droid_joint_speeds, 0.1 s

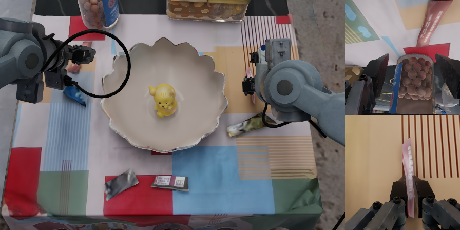R joints 35 39 -77 101 139 -30 54, 584 -216 16, 46 1 -89, 4 -100 0, 10. L joints 118 49 -67 -93 44 -24 18, 648 197 74, 55 -20 -81, 25 97 -7, 59. Camera 149 -1 868, 39 -2 -92, -1 -100 2

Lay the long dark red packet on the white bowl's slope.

[0.01, 0.01, 0.00, 0.00, 0.00, -0.01, 0.01, 1.00, 0.05, -0.03, 0.07, 0.03, 0.26, 0.03, -0.19, 0.43]
